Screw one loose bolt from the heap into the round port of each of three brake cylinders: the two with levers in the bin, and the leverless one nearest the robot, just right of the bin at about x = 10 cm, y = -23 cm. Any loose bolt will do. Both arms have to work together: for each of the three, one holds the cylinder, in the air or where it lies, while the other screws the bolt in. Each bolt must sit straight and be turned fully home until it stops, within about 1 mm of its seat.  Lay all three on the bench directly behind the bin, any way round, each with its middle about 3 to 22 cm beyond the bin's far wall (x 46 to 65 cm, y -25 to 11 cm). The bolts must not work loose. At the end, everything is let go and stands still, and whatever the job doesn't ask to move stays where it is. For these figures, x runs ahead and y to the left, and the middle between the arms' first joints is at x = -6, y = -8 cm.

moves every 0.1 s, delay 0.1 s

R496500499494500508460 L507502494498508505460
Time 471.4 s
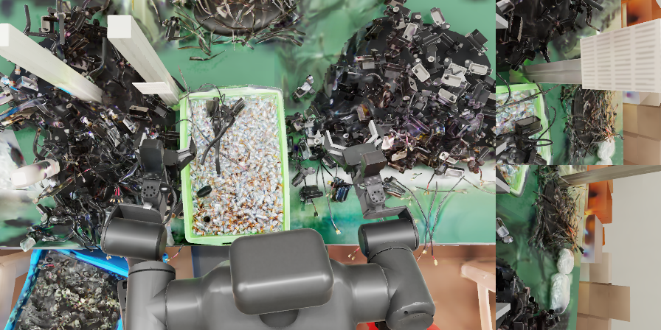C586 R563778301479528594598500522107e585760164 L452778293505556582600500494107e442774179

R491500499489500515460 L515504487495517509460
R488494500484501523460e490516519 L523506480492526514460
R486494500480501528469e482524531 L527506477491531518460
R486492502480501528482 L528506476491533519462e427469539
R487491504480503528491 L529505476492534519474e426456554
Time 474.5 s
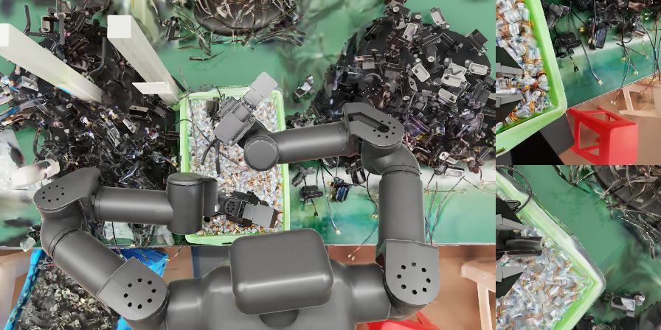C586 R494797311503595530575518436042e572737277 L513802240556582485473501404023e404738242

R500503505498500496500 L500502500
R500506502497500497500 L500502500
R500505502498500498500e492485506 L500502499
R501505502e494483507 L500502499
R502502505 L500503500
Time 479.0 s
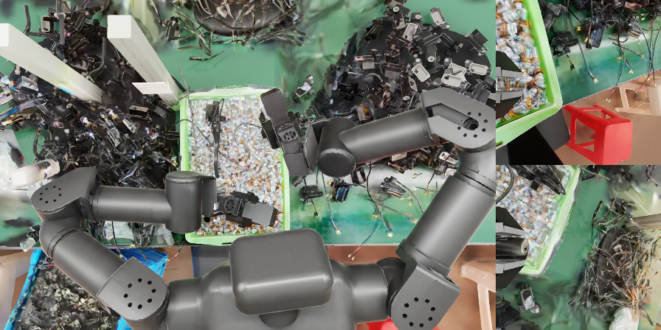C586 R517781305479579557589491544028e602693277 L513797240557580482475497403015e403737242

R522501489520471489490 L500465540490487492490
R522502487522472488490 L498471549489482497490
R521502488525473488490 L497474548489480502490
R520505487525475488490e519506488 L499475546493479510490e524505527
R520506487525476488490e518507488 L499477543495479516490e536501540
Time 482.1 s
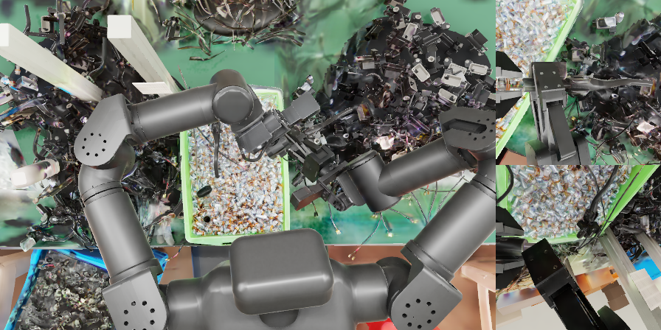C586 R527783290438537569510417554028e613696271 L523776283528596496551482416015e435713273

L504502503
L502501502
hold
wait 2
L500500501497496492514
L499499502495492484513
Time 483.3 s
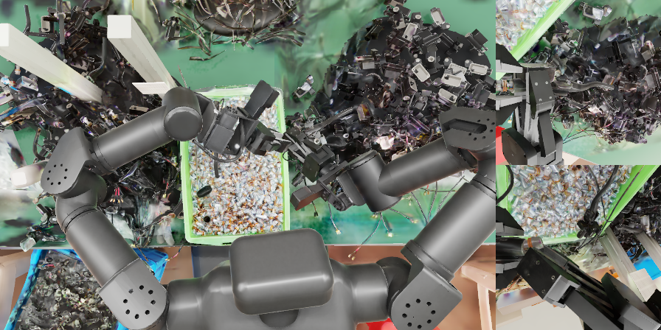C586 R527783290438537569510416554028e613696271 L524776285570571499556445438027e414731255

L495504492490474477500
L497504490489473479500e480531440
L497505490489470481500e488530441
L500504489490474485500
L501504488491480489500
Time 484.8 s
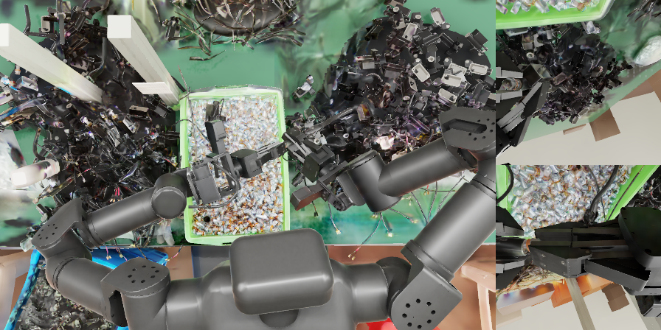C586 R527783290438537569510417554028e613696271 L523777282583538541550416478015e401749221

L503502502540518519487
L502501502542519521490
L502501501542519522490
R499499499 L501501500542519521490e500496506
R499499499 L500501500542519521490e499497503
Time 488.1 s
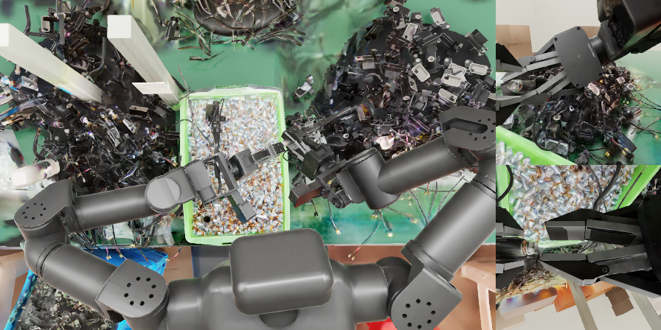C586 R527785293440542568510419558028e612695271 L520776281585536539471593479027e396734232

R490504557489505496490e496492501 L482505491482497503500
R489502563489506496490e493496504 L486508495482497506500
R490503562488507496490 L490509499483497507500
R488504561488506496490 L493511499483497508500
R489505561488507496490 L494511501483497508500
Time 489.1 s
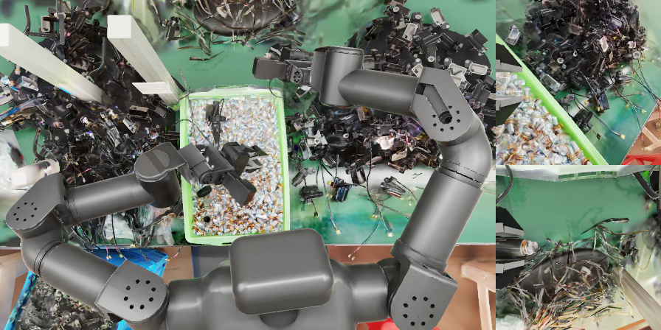C586 R519795350465580549517454587028e591697281 L510787276569571511459551424027e396731235

R493533548489507496490 L495511501482498507500e510508511
R497548528493505497490e460553501 L495513501482497507500e512510511
R499556512498503499490e472558494 L495516500483497507500
R501555498497503501490 L496523500484493507500
R500546495 L497527501485489507500
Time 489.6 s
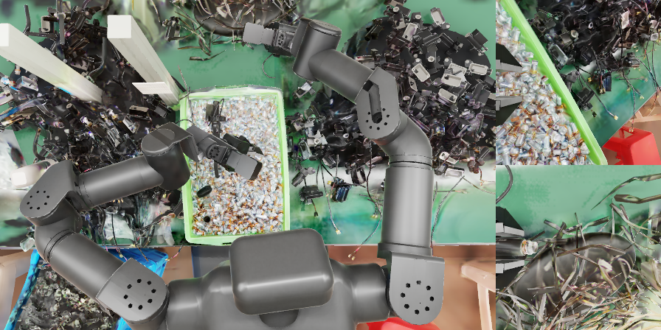C586 R516815366472587541523465591028e570716284 L507794276559580490459519411027e402734242

R500523499 L499525499488489504500
R501508499 L500521499491489502500
L500512499495493502500
L500504498
hold
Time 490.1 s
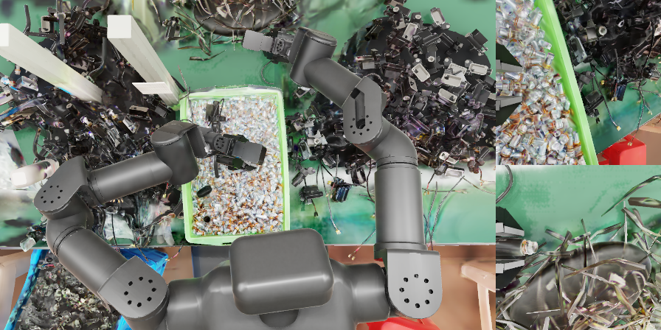C586 R516823365472587540524466591028e566724282 L507804276556582486474502404027e406739243

hold
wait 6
R500503500 L501503500500501500494
R500506500 L502505500500503500494
R500508499 L502506500499503500500
R500508498 L501507500
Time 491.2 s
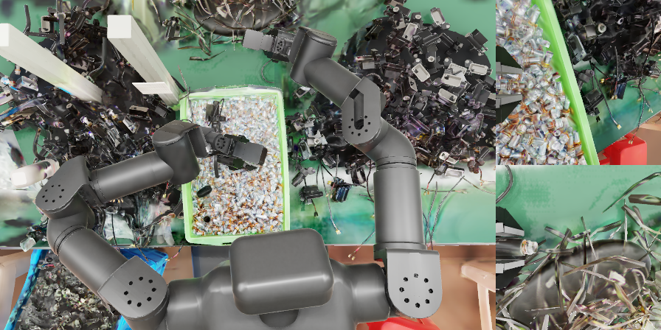C586 R516824366472587540523466591028e565725282 L507805276556582485471501404023e407739244

R500508498 L500507501
R500507499 L500506500
R500507499 L501506500
R500507499 L501507500
R500507499 L500507500
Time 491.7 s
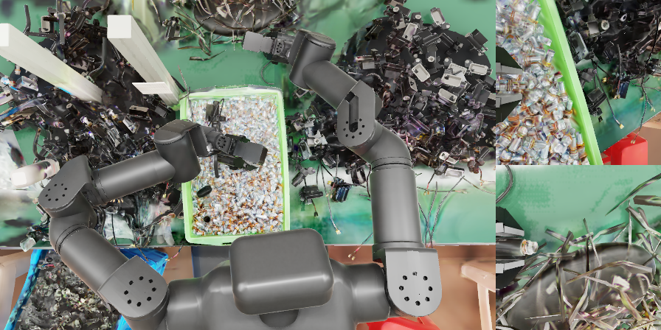C586 R516827365472587540523466591028e563728280 L508807276555582484471501404023e407740244

R500507498 L500506500
R500507499e499511496 L501503500
R500507499e499511495
R499507498
R500509496
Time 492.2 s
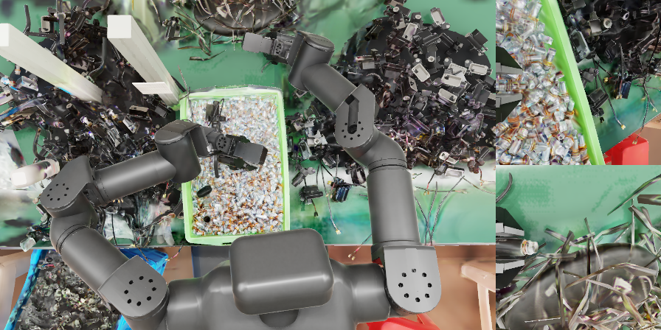C586 R516828366472587541523465591028e562731279 L508809276556582484471501404023e408741244

R500500500500500500490 L500500500
R500500500
hold
hold
R499502499
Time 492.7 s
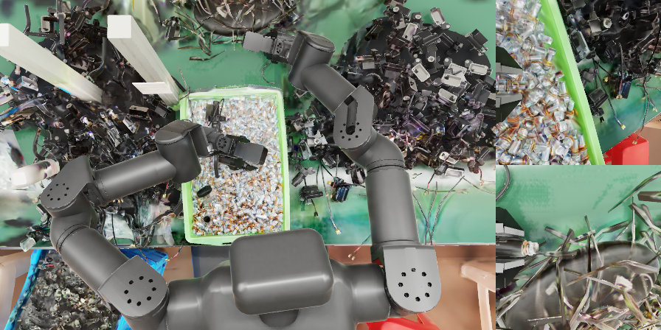C586 R516829367472587541523465591027e561732279 L508809276556582484471501404023e408741244

hold
hold
hold
hold
R500501499500500500514 L500500500500500500478
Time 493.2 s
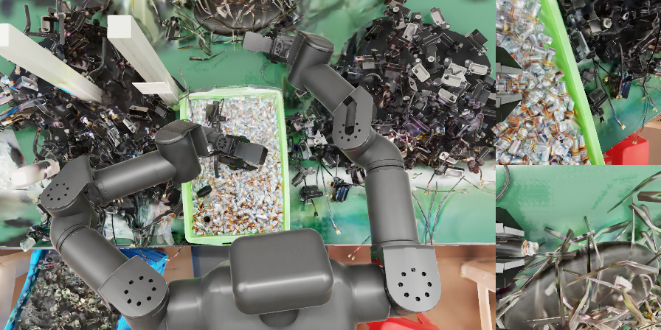C586 R516829367472587541523465591027e561732278 L508809276556582484471501404023e408741244

R500500499500500500510 L500500500500500500478
R500500499500500500507 L500500499499500500486
L500500499500500500486
L500500500500500500486
hold
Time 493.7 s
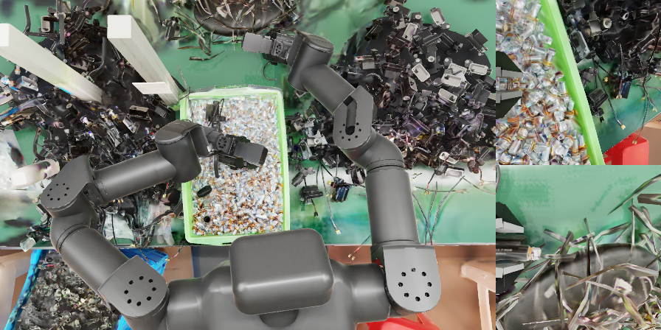C586 R516829366472587541523465591036e561732278 L508809276555582484471501404015e408741244

hold
R502484500 L500492500
R503468500 L500483500
R503446503 L501474494
R500436501500500502500 L500471488
R492435489500506509500e544466504 L501478477
R484440476499513515500e549480497 L501485471
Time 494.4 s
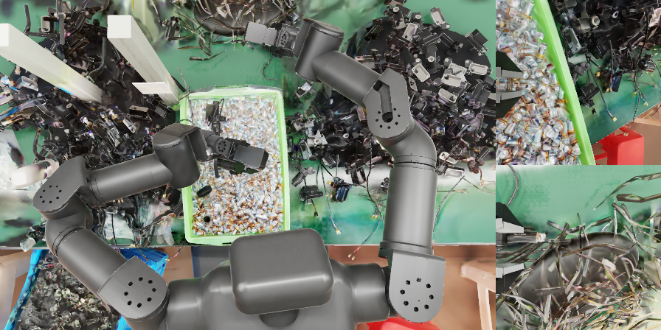C586 R518812366472587540524466591036e574717284 L508801273555582483471500404015e406738244

R471459458497518523521 L501492465
R464471450497522527521 L501495463
R466488441493524527515 L500497462
R464493441492525526500 L500497462
R464495442489528522500e507552478 L500498468
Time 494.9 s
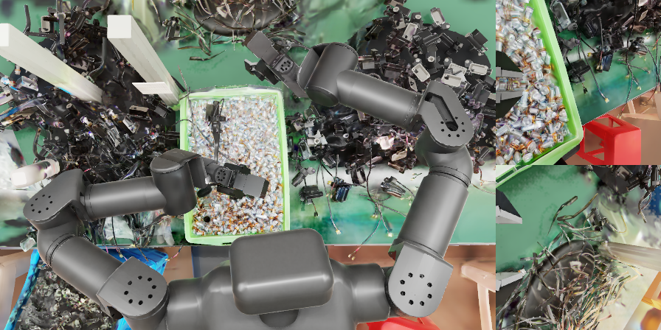C586 R504791345457574553570490571056e596722277 L508797255555582484471501404015e401738238

R464496441485530518500e492554479 L501498474e497507488
R463495444481531513500 L501499486e499506492
R464495446477530508500 L501499494
R465498454476529505500
R465502459475528503500
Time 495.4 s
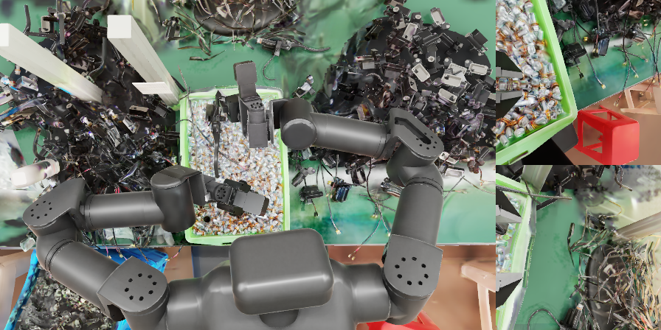C586 R488789319472581551596521518057e588743270 L508797246555582483471500404015e400739234

R474518480484517502500
R482529501493507502500
R496523506497503500500
R498508500e498497503
Re500496503
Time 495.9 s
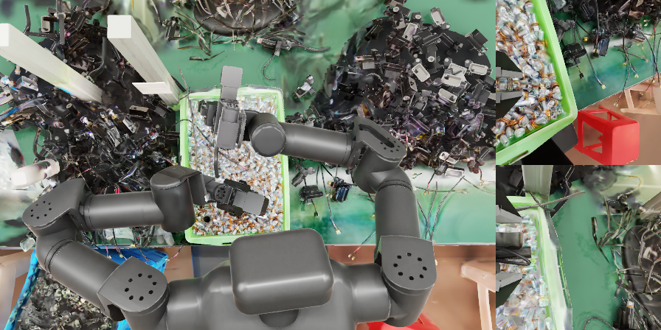C586 R479796313480590539597525492057e573751268 L507797246555582483471500404015e400739234

hold
hold
hold
R499503500501500500494
R498506500501500499494
R498507499
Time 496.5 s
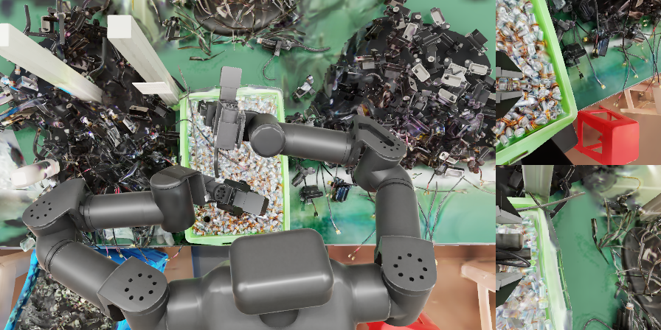C586 R479797313480589540597525493054e573750268 L508797246555582483471501404015e400739234

R497506499e498493506
R497507499e499492507
R499505501
R499506501
R498507501
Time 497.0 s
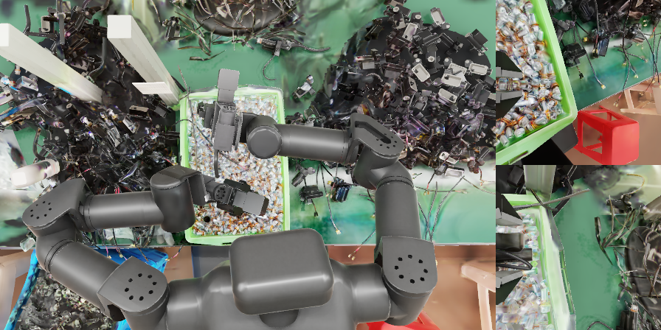C586 R478800312480590540597524493052e572748270 L508797246555582483471501404015e400739234

R498506500
R499507500e499493505
R498508500e498492506
R499505502
R499506501
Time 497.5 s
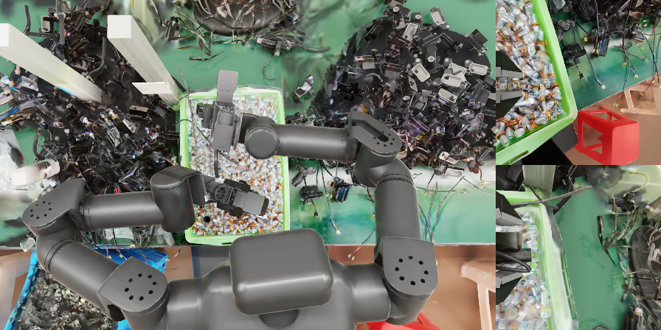C586 R477803313480590540597524493052e572747271 L508797246555582483471501404015e400739234

R498506501
R498506501
R498507500
R498507499e497496503
R499507499e498495504
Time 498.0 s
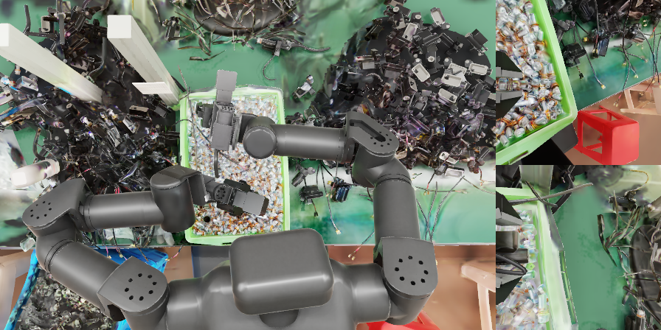C586 R476806313480590540597524492052e570747271 L508797246555582483471501404015e400739234

R498505500
R499503500
hold
R500500500
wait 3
R500500500500500500460
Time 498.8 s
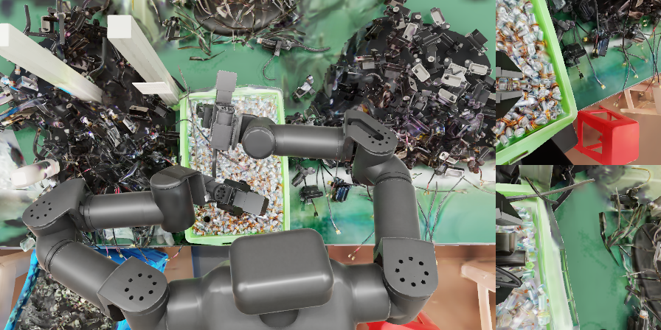C586 R476807314481590540597524493052e570746272 L508797246555582483471501404015e400739234

R500500500500500500460
R497499500501500501460
R497498500501500501463
R497498499500500501463
R497498500500499502463
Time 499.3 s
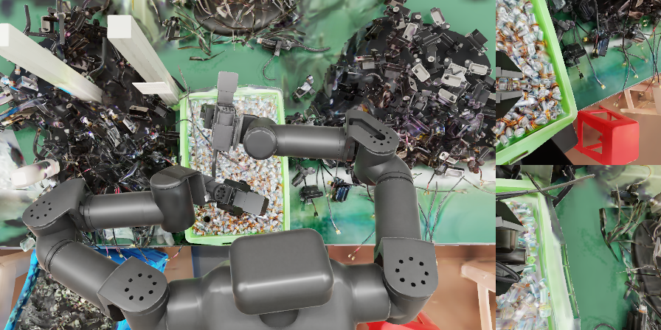C586 R478807313482590540597523492038e572745272 L508797246555582484471501404015e400739234

R508486498
R519474496e524493503
R533461494503498499490
R541453493505496499490
R544458490513484495490
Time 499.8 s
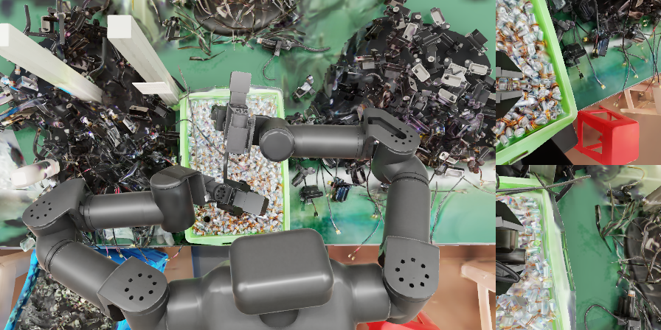C586 R488797310481590540597523495038e583742272 L508797246555582484471501404015e400739234

R545465488520475491490
R541478486522471489490
R535485487523470489490
R533491487524470489490 L501493507497497498490
R531493487524471489490 L502487515493493496490
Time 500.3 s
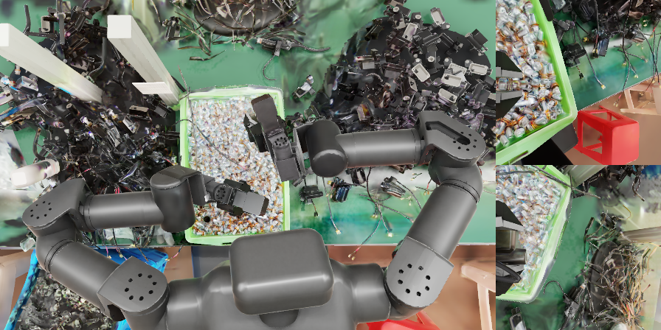C586 R507783304470574560589499545038e609728268 L508796247556581483471500404015e400739234

R530495486524472490490 L502481526490489494490
R529496486525472491490 L503477531488487493490
R529499485526473492490 L503475535489484497490
R527501487523477494490 L503475535491482502490
R519503489515484496490 L503483521496489502490
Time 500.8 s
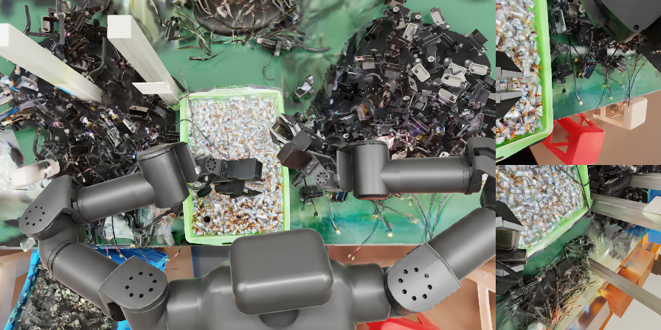C586 R521780298446549568553457573038e629719253 L509786259565574482493482402015e401740235

R518505490515485496490 L503485519497490506490
R511501493513488498490 L501492510497492506490
R520507491515485497490e515497470 L505483517498490507490
R517503486524476497490 L501485519496486514490
R524511484527476495490 L507479522497486514490e525464551
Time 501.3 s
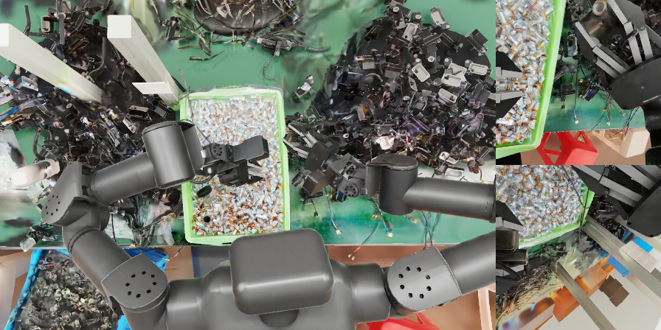C586 R528780293426531560527431568038e638717239 L509780266558581489515476404015e412743245

R504509483518484497490 L501481526496483519490e514434554
R485506483508492498490 L501480529496481523490e517418555
R482499487503496500490 L505485534496479526490e527417552
R493498495 L508490538497480526490e538425545
L511501531499488518490e535456529
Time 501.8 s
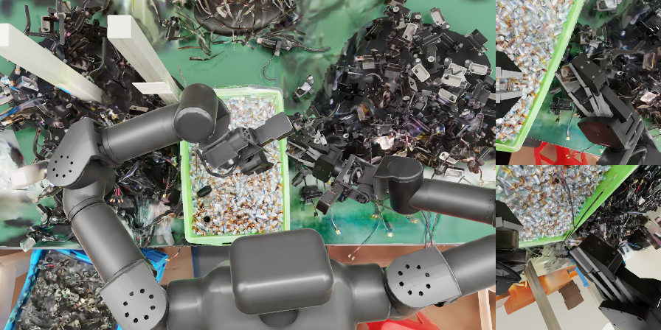C586 R527783285416522550510417554038e639718236 L514773275538592494543477413015e422724264

L515507520501497506490
L510507507
L504502501
hold
hold
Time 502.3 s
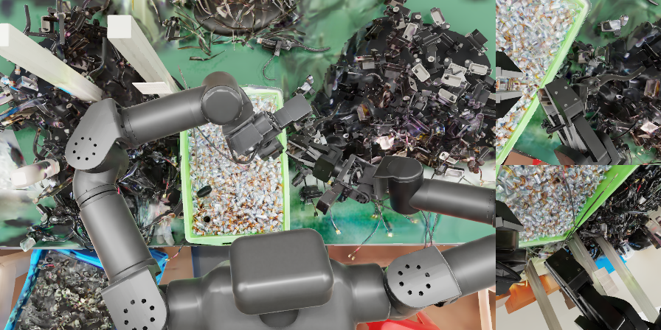C586 R527783286416522550511417554038e639718236 L518775282528596497551482416015e431715271

hold
L503499499
L505499497
L507498497
L507498497
L507498497
L506498497
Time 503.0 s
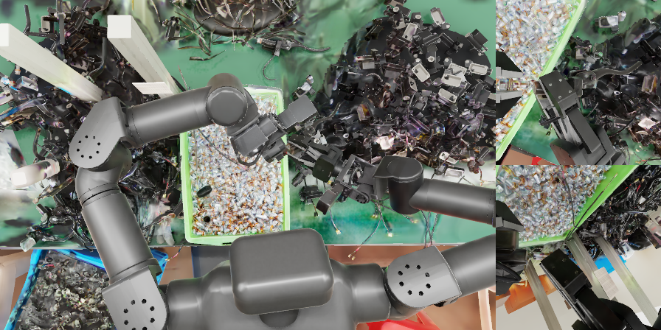C586 R527783286416522550511417554038e639718236 L521774281529596496551481416015e433715272

L503499498
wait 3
L501500500
L501501502
L502501502
L503502502
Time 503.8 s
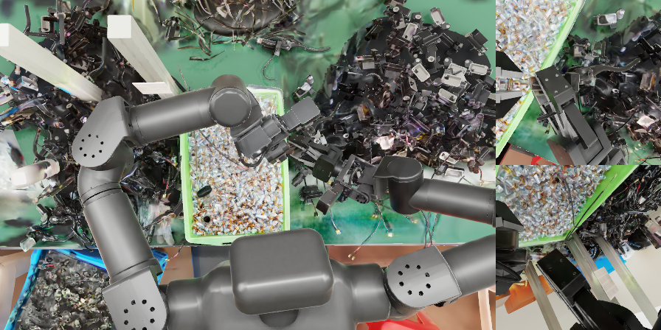C586 R527783286416522550511417554038e639718236 L523774280528596496551482416015e434714272

L504502502
L505503503
L505503503
L505503503
L503502502
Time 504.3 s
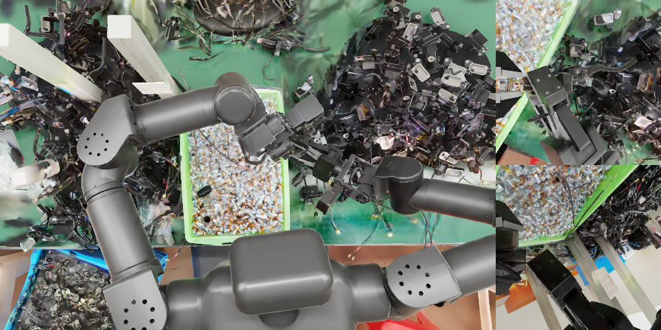C586 R527783286416521550511417554038e639718236 L525775281528596496551482416015e436715273

L501502501
hold
Le499496500
Le499496500
hold
